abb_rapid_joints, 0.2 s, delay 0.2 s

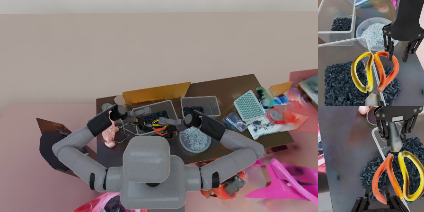R joints 65 65 -77 -122 45 45 39, 315 -64 203, 4 56 -82, 99 -10 -2, 27. L joints -61 55 73 -110 -37 39 -48, 375 53 194, 4 -60 -80, -100 -6 0, 29. Camera -102 -24 1284, 50 0 -87, -1 -100 0
T_ROB_R: MoveAbsJ [64.7,64.6,-77.2,-122.4,45.2,44.5,39.3], vmax, fine, tool0;
T_ROB_R: g_MoveTo 27.2;
T_ROB_L: MoveAbsJ [-61.3,55.5,73.4,-109.7,-36.6,39.3,-48.0], vmax, fine, tool0;
T_ROB_L: g_MoveTo 29.4;

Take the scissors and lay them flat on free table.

T_ROB_R: MoveAbsJ [64.2,82.8,-73.8,-127.3,53.4,41.7,35.6], vmax, fine, tool0;
T_ROB_R: g_MoveTo 28.1;
T_ROB_L: MoveAbsJ [-58.4,64.3,73.5,-116.7,-36.9,34.5,-48.1], vmax, fine, tool0;
T_ROB_L: g_MoveTo 0.0;
